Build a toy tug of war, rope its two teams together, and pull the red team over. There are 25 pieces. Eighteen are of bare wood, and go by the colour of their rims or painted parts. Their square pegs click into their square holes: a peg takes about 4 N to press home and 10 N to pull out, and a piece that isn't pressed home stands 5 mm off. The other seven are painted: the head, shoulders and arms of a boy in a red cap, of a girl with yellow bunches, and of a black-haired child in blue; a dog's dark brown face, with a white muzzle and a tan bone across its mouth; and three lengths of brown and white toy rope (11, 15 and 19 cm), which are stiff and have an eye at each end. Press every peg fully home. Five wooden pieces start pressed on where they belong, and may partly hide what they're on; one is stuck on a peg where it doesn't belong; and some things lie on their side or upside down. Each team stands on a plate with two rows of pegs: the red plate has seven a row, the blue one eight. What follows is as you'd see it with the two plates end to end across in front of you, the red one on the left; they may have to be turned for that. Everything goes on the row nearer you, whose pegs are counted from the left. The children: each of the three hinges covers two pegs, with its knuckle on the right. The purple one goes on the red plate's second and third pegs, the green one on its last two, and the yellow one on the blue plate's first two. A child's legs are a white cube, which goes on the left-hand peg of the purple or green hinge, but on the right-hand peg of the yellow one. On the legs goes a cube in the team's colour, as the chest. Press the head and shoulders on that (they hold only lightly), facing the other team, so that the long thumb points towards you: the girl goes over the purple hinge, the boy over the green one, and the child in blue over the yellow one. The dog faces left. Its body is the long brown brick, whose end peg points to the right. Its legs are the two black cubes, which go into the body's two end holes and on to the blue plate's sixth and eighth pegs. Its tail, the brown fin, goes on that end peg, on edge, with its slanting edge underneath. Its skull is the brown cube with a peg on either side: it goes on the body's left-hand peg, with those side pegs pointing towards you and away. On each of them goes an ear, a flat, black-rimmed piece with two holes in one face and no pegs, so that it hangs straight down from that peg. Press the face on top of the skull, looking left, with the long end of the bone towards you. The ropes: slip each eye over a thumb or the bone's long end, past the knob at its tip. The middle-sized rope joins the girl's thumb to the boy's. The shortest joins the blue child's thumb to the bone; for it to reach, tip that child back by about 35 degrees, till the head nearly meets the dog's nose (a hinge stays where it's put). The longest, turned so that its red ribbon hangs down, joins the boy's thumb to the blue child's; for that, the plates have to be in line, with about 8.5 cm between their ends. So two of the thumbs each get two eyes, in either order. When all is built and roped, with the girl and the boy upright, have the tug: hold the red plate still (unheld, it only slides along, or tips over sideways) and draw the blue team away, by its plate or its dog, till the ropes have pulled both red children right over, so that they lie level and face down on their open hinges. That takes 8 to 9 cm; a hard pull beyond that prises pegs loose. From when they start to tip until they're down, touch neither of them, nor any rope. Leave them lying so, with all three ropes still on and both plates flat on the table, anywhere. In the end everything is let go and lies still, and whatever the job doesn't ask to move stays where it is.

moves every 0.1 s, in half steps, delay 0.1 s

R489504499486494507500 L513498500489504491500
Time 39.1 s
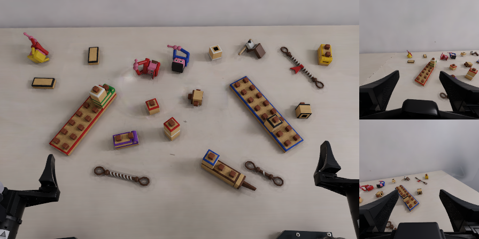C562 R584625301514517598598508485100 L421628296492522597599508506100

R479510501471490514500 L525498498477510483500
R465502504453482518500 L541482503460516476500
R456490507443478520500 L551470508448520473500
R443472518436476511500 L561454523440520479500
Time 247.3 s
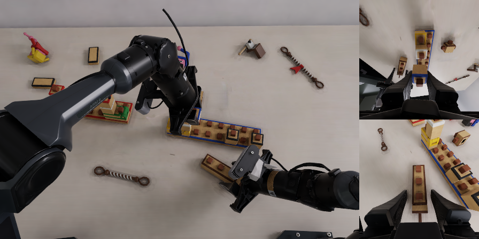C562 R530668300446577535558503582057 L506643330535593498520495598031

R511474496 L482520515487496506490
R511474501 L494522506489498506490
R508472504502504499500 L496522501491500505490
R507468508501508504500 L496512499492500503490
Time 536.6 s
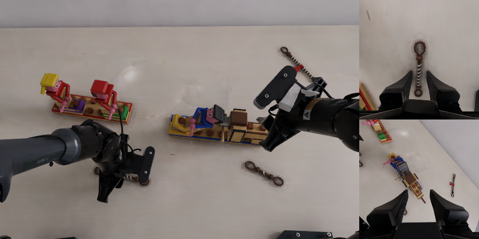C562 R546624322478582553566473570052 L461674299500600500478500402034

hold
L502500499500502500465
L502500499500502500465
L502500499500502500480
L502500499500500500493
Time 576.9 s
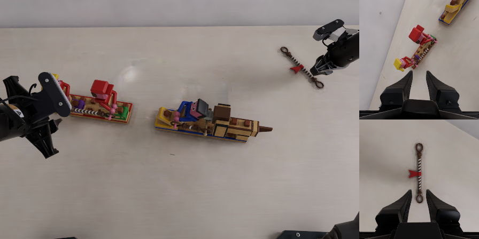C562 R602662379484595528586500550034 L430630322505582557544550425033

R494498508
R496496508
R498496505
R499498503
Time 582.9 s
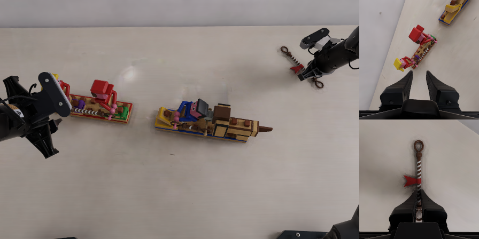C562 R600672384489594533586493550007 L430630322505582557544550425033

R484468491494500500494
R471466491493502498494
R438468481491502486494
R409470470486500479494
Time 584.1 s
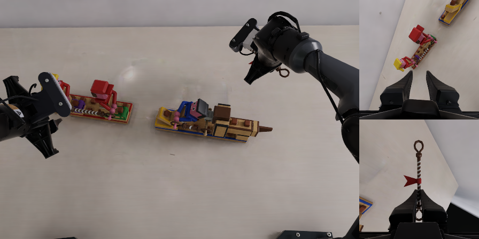C562 R554638368531580552560441555007 L430630322505582557544550425033

R408410460544474481494
R410424461540474486494
R408454447532474493494
R402474437525472498494
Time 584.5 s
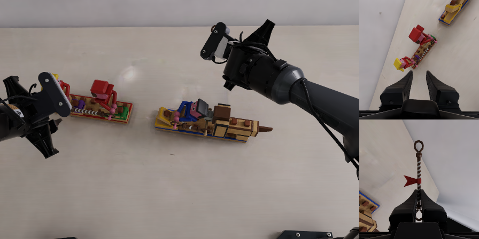C562 R538624362526562574546425547007 L430630322505582557544550425033

R399496427518472498494
R402506424515474499494
R413514420514478497494
R421518419513478495494
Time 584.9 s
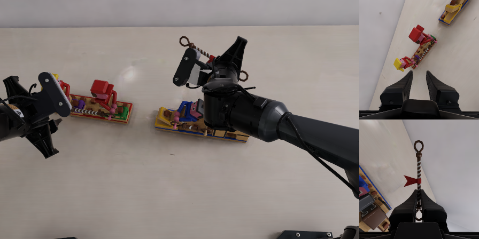C562 R520624349512555583538420547007 L430630322505582557544550425033

R435524423516484490494
R445528426517488488494
R442534437518484483494
R435544446516480478494
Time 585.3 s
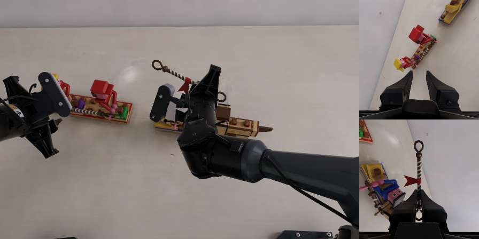C562 R507627336505547588530415544007 L430630322505582557544550425033

R430548456513476476494
R431548465511476477494
R428554463507474483494
R423558461504474488494
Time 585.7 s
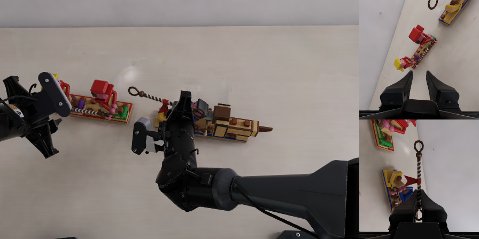C562 R495635329496543590513411543007 L430630322505582557544550425033

R427558462502478493494
R431558460498480494494
R447550470497484497494
R462540475497488497494
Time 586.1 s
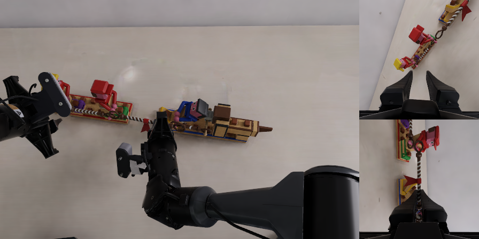C562 R484644322486544589505411545007 L430630322505582557544550425033

R478524486499494498494
R490514495
R496508499
R499506503
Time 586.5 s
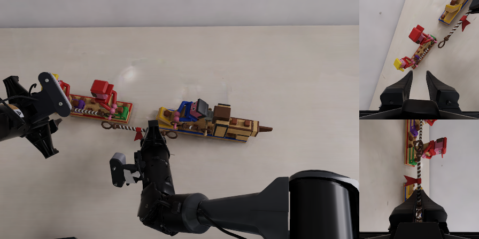C562 R481646321484545588504411546007 L430630322505582557544550425033

R501506502
R501506502
R501506502
R501506502
R501506502
R501506502
R501504502
hold
R501504502
R502504506
R504506511503502501494
R503508516
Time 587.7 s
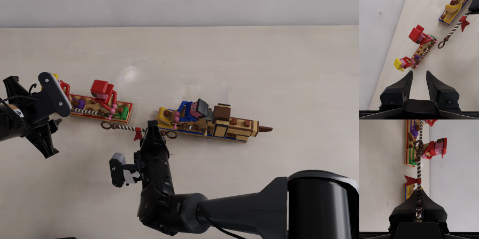C562 R481647321484544588504411545007 L430630322505582557544550425033

R504508518
R507510521
R508510523
R508510523
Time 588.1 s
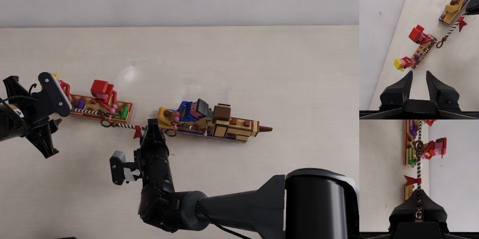C562 R481647323483543588504411545007 L430630322505582557544550425033

R508510523
R510508522
R509508520
R509508520
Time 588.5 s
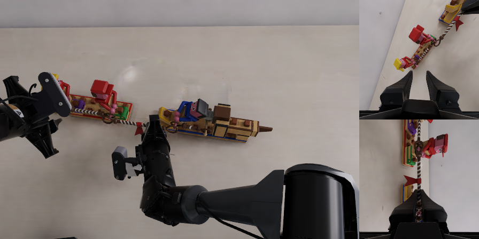C562 R481648325483543588505411545007 L430630322505582557544550425033

R509510520
R508510516
R508508510
R508506510
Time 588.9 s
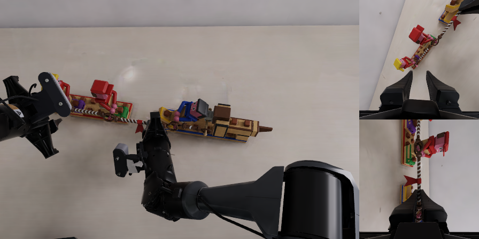C562 R481648327483544588504411545007 L430630322505582557544550425033

R507504508
R509504507
R509504507
R509504507
R509504507
R509504507
R507504508
R507504508
R506502504
hold
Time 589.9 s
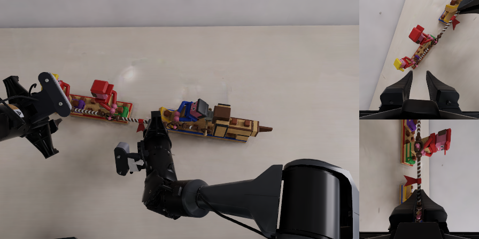C562 R482649328484544588504411545007 L430630322505582557544550425033

hold
hold
R503500501502500499540 L501490515498500501540
R503500501502500499540 L502480529496500501540
R503500501501500497540 L499464559495494498540
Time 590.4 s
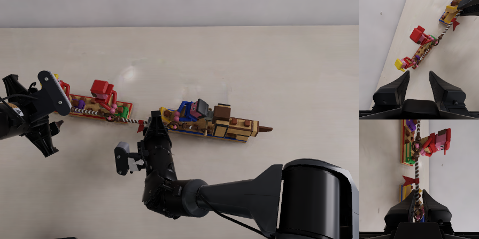C562 R482649328483543589505411545036 L430627324505581558544550426068

R504502499501502497522 L496456580495488493521
R507486491502500495508 L492462581496476482509
R512472485504500492500 L487472572495464474500
R512468473497496486500 L483488555492444458500
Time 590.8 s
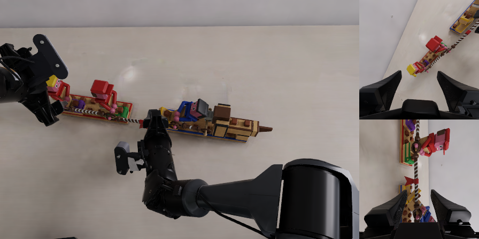C562 R483648328484543589503410544057 L429620338505581558555547431089

R508468463492494484500 L483498542490430446500
R519484462480496479500 L477504538489416436500
R530500464469498479500 L473506539488408430500
R542500475463504485500 L469506540490404427500
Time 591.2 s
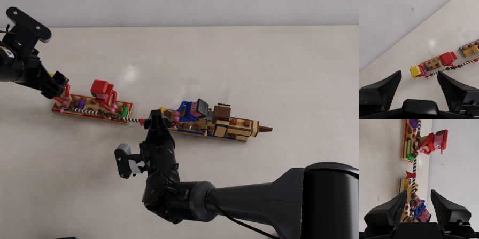C562 R486644323489551585494414550057 L425618345506582557590521461089

R546494486459508493500 L469506540489404425500
R557478506463514502500 L468506541489404425500
R562466519467516507500 L465506540489404425500
R565462522470514510500 L465508540489404425500
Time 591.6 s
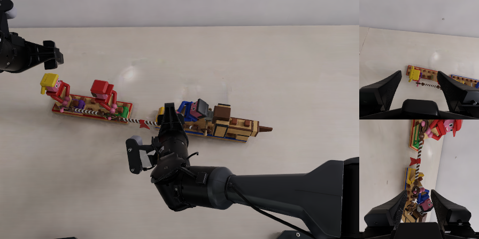C562 R497642324497567574497426567057 L420618352508582557597480515089

R564462520470512510500 L462508538488404424500
R564470514467510509500 L461508539488406424500
R562478508467508509500 L460508537487408426500
R559484499463504511500 L461508535490418434500
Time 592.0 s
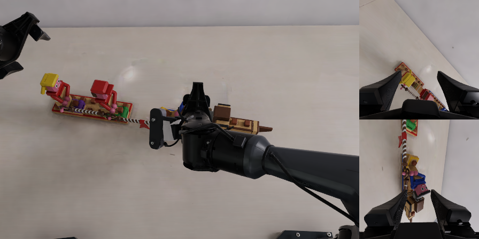C562 R510638328502579561507439579057 L413619359511581558560449561089

R557484493462500511500 L462508532492428439500
R553480488459492516500 L467512526491442450500
R550476485457488521500 L470518523492452458500
R542478488455482530500 L481544507486468471500
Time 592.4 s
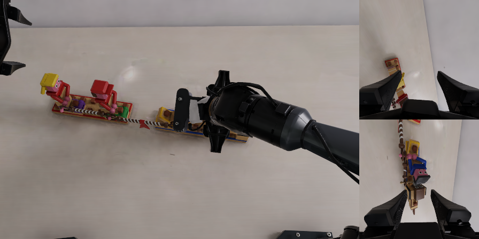C562 R522636327497591541512460591057 L407619363513580559517440578089

R533482491458480538500 L489570493478482480500
R526498502464482542500 L496606476459500485500
R525512510470484542500 L500636458440512485500
R531532517476494534500 L500644451435520484500
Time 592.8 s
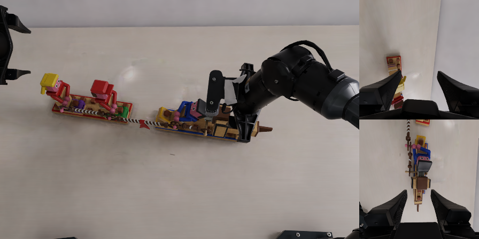C562 R529636328476595519512484598057 L406633362518587546507453588089

R537554517478502527500 L494640453440522485500
R537564508482506515500 L494618464453518487500
R535562503488504508500 L494602470462516488500
R515552501493502505500 L502578480474510492500
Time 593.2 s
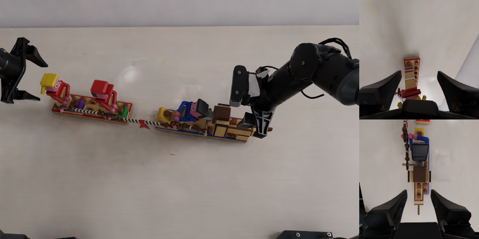C562 R537645329468594507516498599057 L405653356529594517512479597089

R500544500495500504500 L506562487484508495500
R492528501 L506538492491506499500
R491514503 L502520495496506499500
R491504505 L501510497
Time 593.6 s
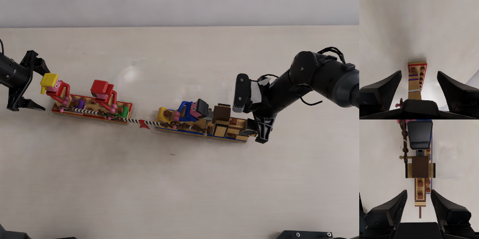C562 R538650328468594504517501599057 L405660355532594510513485598089

R491502505 L499508498
R493502505 L501508497
R493502505 L501508496
R493502505 L501508496
R493502505 L501508496
R493502505 L501508496
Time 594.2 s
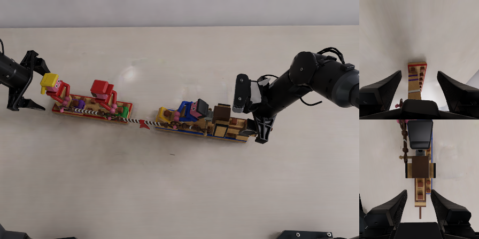C562 R538650328467594505516501599057 L405660355532594511513485598089

R493502505 L501508496
R496502501 L501510496
L501508496
L501504497
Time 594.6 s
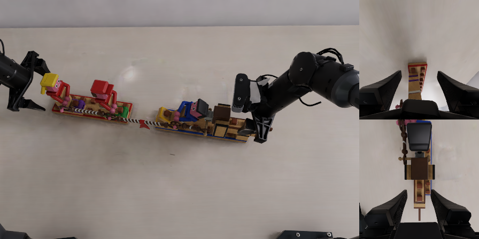C562 R537650329466594505516500599057 L405661355532594510514485598089

hold
L501502497
L501504497
L501504497
L501502497
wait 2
R494514508504502499500 L508516499496502499500
R489528517508504499500 L513530500492506496500
R483542512506502498500 L518542502492506496500
R480548505 L522548503495504498500
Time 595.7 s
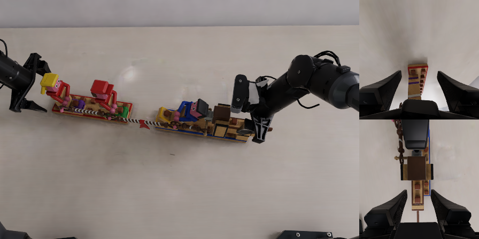C562 R537654331467594509519497598057 L406665355533594507515488598089

R480542496497498499500 L523542500
R482536491496498499500 L521536499497500499500
R487520494 L515524499
R492510496 L510514499
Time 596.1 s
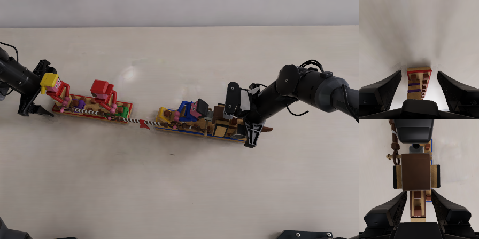C562 R535660330467594507518499598057 L409670355533594504517490598089

R495502498 L508508499
R495500498 L508506499
R495500498 L508506499
R495500498 L508504499
R495500498 L508504499
L506504500
L504504501
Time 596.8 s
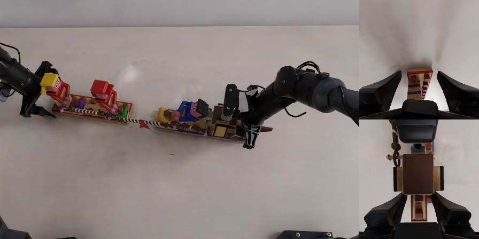C562 R534661330467594507518499598057 L409671354534594503517490598089

L504504501
L504502501
hold
hold
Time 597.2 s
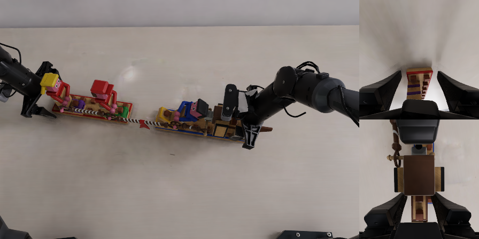C562 R534661330467594507518499598057 L410671354534594504517490598089

hold
hold
R500500500500500500460 L500500500500500500460
R500500500500500500460 L500500500500500500460
R500500500500500500460 L500500500502500499460
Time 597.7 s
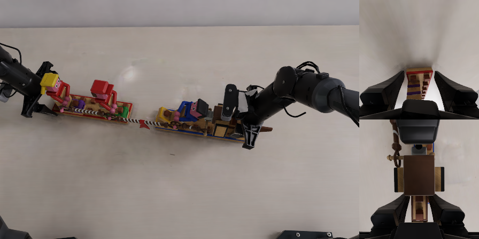C562 R534661330467594507517499598031 L410671355534594504517490598064

R500500500500500500470 L500500500500500500460
R502502499500500500470 L499500498500500500460
R500500500500500500470 L499500498500500500460
R500500500
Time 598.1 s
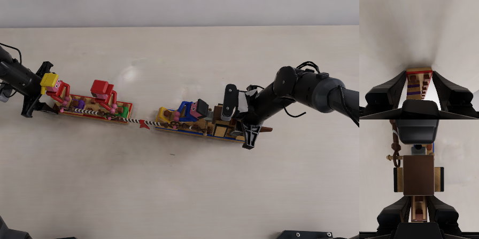C562 R534661330467594507517499598031 L410671355534594504517490598064

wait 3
R510500499 L496504499
R521500499 L494508500
R533500497 L488514502501498502490
R545498495 L484520501
R551498493 L485518501
R551500493 L488518502
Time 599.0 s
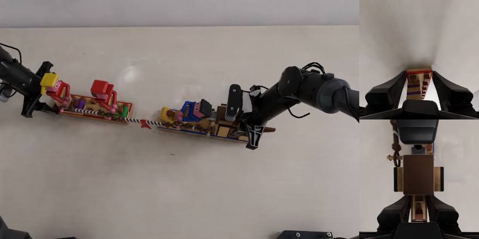C562 R537661330466594507518499598031 L410671355534594504517490598064

R549498494 L488518502
R549498494 L488518502
R551498493 L488518502
R550498491 L488518502
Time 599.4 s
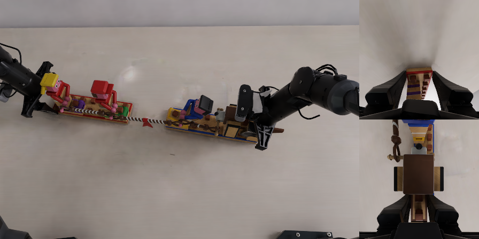C562 R542661329466594507519499598031 L410671355534594504517490598064

R552498491 L488518502
R554498490 L488516502
R556498489503496497490 L488516502
R554498490503496497490 L488516502
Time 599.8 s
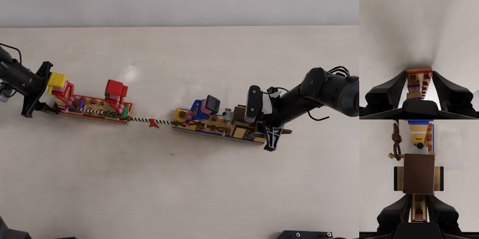C562 R547661329465593508519499598031 L410671355534594504517490598064

R554498490502496495490 L488516502
R552498491 L488516502
R552498491 L488516502
R552498491 L488516502
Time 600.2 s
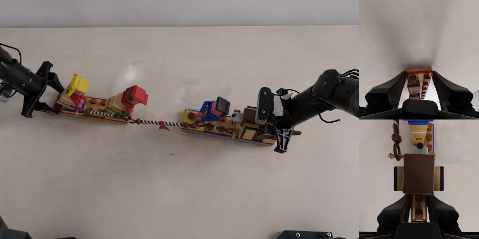C562 R553661328466594508519498598031 L410671355534594504517490598064

R548498492501498496490 L488516502
R544498491 L488516502
R532498493 L488516502
R525498493 L488516502
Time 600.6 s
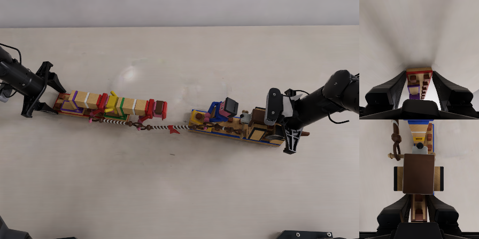C562 R557661327466594508520498598031 L410671355534594504517490598064

R521498493 L494510502
R518500490499498498490 L500502500
R518500490
R518500492 L500504500
R518500492 L498504501
R518500492 L498504501
R518500492 L498504501
R518500492 L498504501
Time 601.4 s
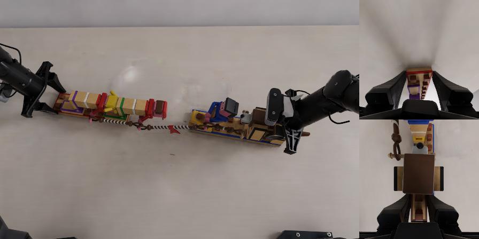C562 R557661327466593508520498598031 L410671355534594504517490598064

R516500492 L498504501
R516500492 L496504501
R514500493 L496504501
R513500495 L496504501
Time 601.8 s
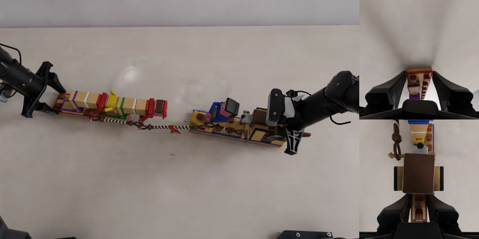C562 R557661327465593508520499598031 L410671354534594504516490598064

R513500495 L496504501
R513500495 L496504501
R513500495 L496504501
R513500495 L496504501
R513500495 L496504501
R513500495 L496504501
R513500495 L496504501
R513500495 L496504501
R513500495499496496527 L496504501500500500526
R513500495499496496527 L496504501500500500526
R513500495499496496522 L498504501500500500521
R499498496500498500505 L500500494
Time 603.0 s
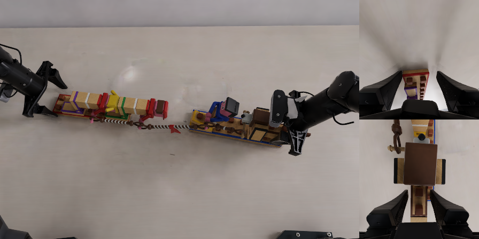C562 R561661326468594508518498598056 L410672356534594506515488598088

R493496498 L501500491
R491496499 L501500489
R492494501 L499500490
R492494501 L499500492
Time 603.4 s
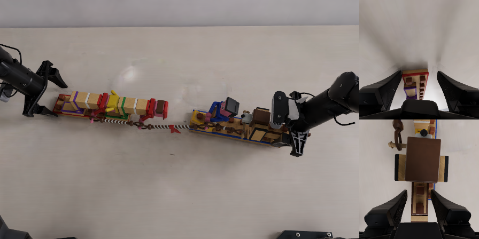C562 R561662326468594507518499598057 L410672356534594506515488598088

R490494501 L499500492
R492476496497502503500 L499478485494504500500
R494458489493502505500 L497458480491504499500
R501442497495510504500 L492432484504510505500
R508432510498518501500 L485406494518516511500
R517434511501540497500 L492374482533536522500
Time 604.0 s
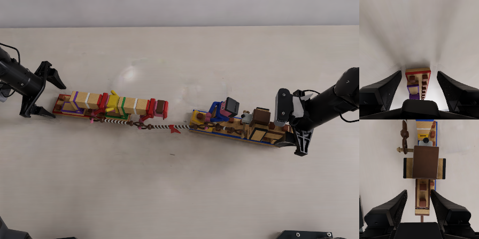C562 R562655325467594506521501598057 L409667354532594506519487597088

R525438506502556495500 L500360462543552532500
R533440497502576495500 L508352432547568543500
R538442489503588497500 L517348414549576551500
R547440482508600499500 L524360392549582557500
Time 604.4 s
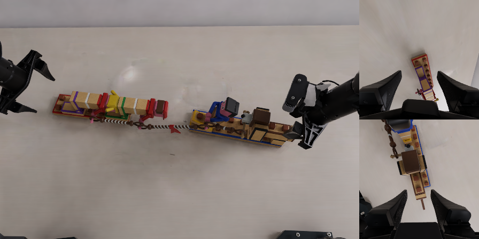C562 R567645324475595517554499584057 L409645345518596521552472581088

R552436478513606502500 L526372379549584561500
R554432477521606505500 L523400376544580561500
R554432477527604510500 L521420376542574560500
R547438477530594513500 L515446391533562554500
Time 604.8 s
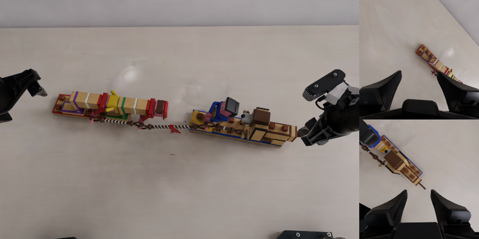C562 R577635318491593535591494540057 L413629324501591542588479542088

R543442479531584515500 L513462404530552549500
R537450483530570513500 L511476427522538539500
R531454485530558513500 L509484440519528530500
R523464488525542510500 L505486465512516517500
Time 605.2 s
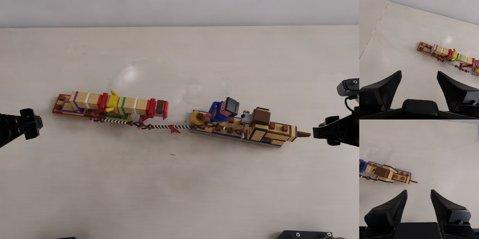C562 R584628313504587549600496498057 L415626310493584554598496518088

R516468492522530507500 L502486482508508510500
R508478499516516503500 L501486496504502505500
R502484506511508502500 L501484497
R497488510507502502500 L501486497
